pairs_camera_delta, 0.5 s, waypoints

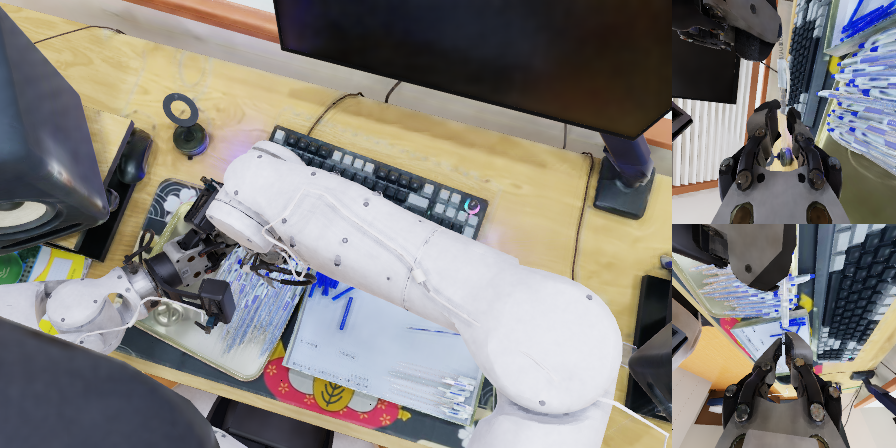R -71 39 840, 2 27 96, 50 -84 23, 4. L -147 10 880, 80 -48 37, 4 65 76, 8. Camera 958, 0 -27 -96

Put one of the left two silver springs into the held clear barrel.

R: position x=+8 y=+2 z=-4 rotation rx=+0.3 ry=-0.2 rz=+0.2 grip=-4 | L: position x=+0 y=+0 z=+0 rotation rx=+0.0 ry=+0.3 rz=+0.3 grip=-8
